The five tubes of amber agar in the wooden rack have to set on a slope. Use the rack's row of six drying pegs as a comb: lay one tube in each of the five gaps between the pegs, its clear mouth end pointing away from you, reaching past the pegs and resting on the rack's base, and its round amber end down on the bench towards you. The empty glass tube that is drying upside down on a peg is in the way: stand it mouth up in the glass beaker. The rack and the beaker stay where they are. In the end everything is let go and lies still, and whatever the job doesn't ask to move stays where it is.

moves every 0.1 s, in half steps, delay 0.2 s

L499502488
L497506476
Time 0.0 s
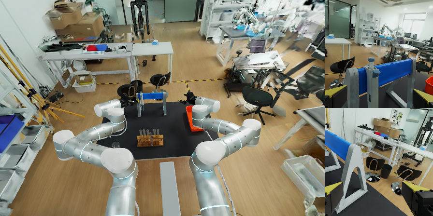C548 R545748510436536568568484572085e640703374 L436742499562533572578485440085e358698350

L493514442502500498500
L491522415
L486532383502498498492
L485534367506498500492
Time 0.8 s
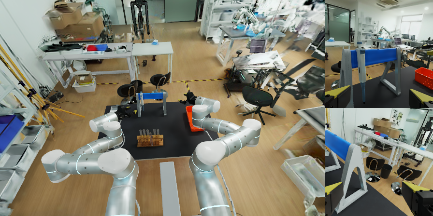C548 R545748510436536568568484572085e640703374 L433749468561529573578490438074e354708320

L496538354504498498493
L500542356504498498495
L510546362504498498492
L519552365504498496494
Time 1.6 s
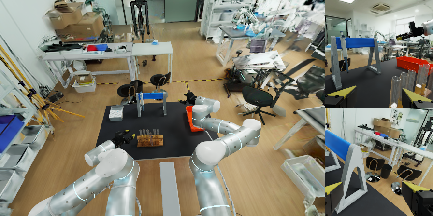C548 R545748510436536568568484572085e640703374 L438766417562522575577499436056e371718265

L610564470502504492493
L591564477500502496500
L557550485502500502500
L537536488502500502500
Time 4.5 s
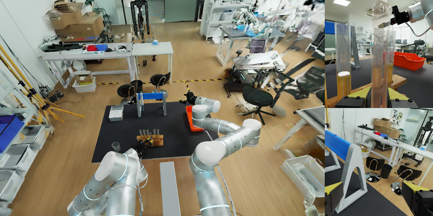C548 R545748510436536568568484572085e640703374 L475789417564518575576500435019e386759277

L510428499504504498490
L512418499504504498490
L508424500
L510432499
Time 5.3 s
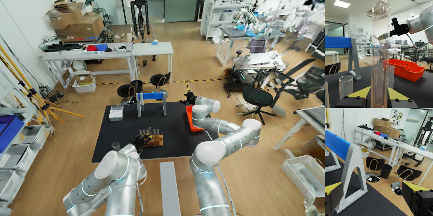C548 R545748510436536568568484572085e640703374 L475771417563517575576501436019e377754285

L500496498
L500496498
L502496498
L502496498
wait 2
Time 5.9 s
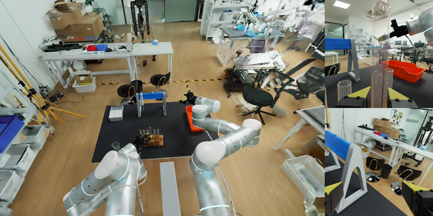C548 R545748510436536568568484572085e640703374 L476769417564517575576501435019e377753286

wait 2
L494496500494500498490
L486494497490500493490
L470488494481502489490
L454486491471502482490
L435478488461502476490
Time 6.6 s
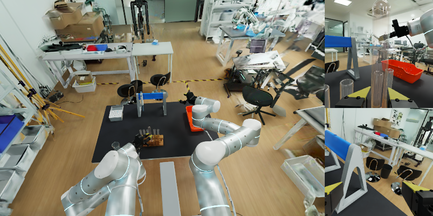C548 R545748510436536568568484572085e640703374 L473769416565520573576489436019e372744286

L425478486452502467490
L415480485444500465490
L417482485440500461490
L421484486440500459490e503324476
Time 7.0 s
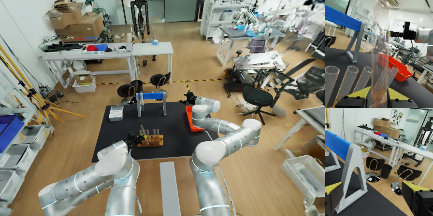C548 R545748510436536568568484572085e640703374 L462767413572527564568454443019e362719284

L419492488438498457490e515358485
L412506489438492457490
L412506493436490456490
L424504494438490455490
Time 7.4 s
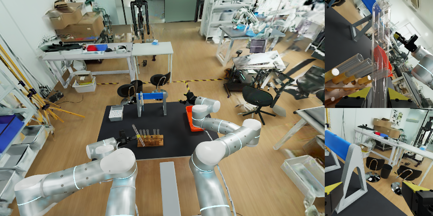C548 R545748510436536568568484572085e640703374 L448762408583525550539410480019e361682282

L422506498438490455490
L424510502438488455490
L422514506436484458490
L423516508436482458490
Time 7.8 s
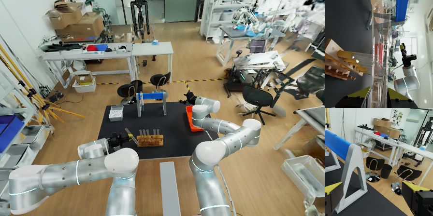C548 R545748510436536568568484572085e640703374 L437760407587516546507402520019e363668286

L425514508436482458490
L427518512436480460490
L427520514438478463490
L429518514438478463490
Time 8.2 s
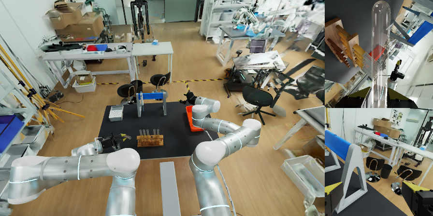C548 R545748510436536568568484572085e640703374 L423761409585510551472426561019e363660293

L429518514438480465490
L437516515446482469490
L447514513453484473490
L462510508467488478490
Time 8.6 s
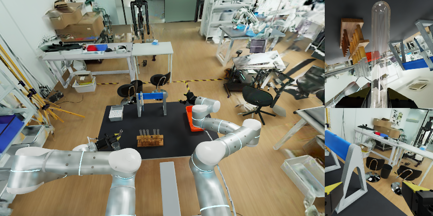C548 R545748510436536568568484572085e640703374 L410764412580512559445472579019e365654299

L470506506477490483490
L482504505486494491490
L492502502
L496502502
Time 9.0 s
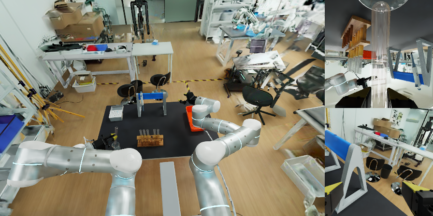C548 R545748510436536568568484572085e640703374 L403765413577513563437499577019e366651304

L496502502
L496502502
L496500502
hold
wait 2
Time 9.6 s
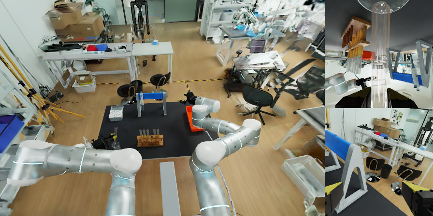C548 R545748510436536568568484572085e640703374 L403765413576514563436500577019e366651305

L504506504
L508512504
L508528504
L506544502
L500558498
L496562496
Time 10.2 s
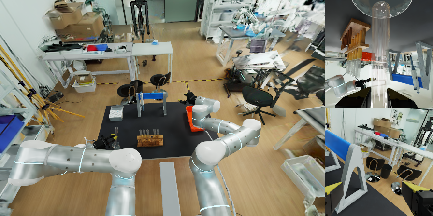C548 R545748510436536568568484572085e640703374 L404770414576514563436500577019e363655306

L494562496
L494560496
L494544496
L492530496
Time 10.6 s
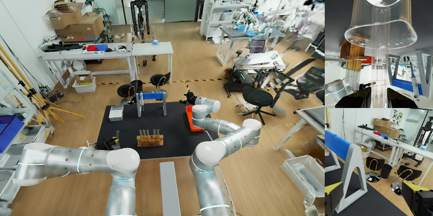C548 R545748510436536568568484572085e640703374 L403782414576513563436500577019e359663308

L494514498500500502515
L500506498500500500515
L502502498500502500513
hold
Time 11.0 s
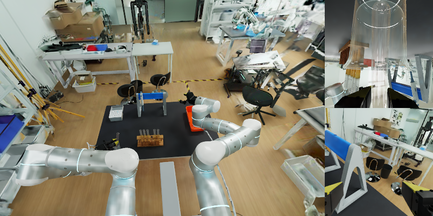C548 R545748510436536568568484572085e640703374 L402786413576514563436500577031e358667309

hold
hold
hold
R497500490 L492498492
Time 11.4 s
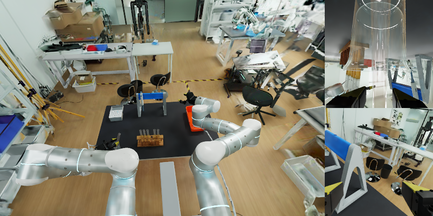C548 R545748510436536568568484572085e640703373 L402786413576514563436500577033e358667309

R491502477500498502500 L481498485
R479506447498492504500 L450496467500496502510
R472510424498490506500 L427490452500496504510
R460510396498488508492 L421474446498496504507
R449512377497484512492 L427458450
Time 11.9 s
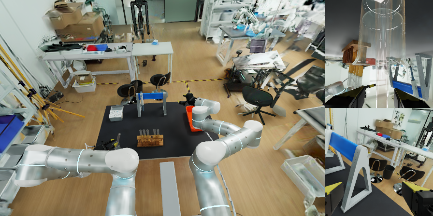C548 R543748504434535566566485574085e642705370 L398784409577513563437500577040e359665307

R443512367495482512492 L454458463
R443512365495484510500 L473468475502500500500
R439508362497482510493 L493482488
R438510360495482512495 L494496496
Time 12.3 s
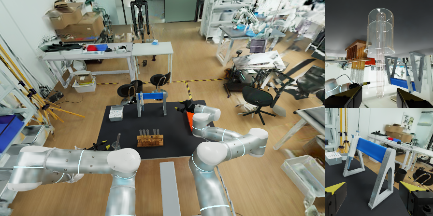C548 R533750482425531559559490580076e646709359 L387777401576514563436500577044e362658302

R441514363495484512493 L496498500
R437514362495484512495
R435520364495486514493
R435524366497488514495
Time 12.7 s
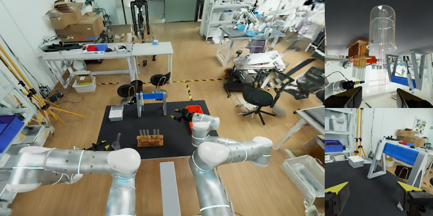C548 R520752453416526548548495587067e648717345 L386775400576514563436500577044e363657301

R435536370495494516493
R435546374495498518495
R436566390495508520492
R443584405493518522494
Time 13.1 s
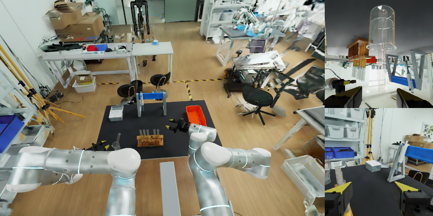C548 R509756432412519544544497590059e645731333 L386775400576514563436500577044e363657301

R453602435493528520493
R474616467495538514495
R487614489495538510495
R496608500496536508500
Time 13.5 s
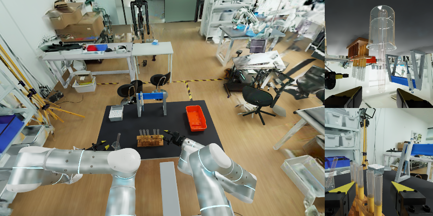C548 R498770418417507556556500583050e626761308 L386775400576514563436500577044e363657301

R509576511502528500500
R513556511502520496500
R515528511502510496500
R508514504
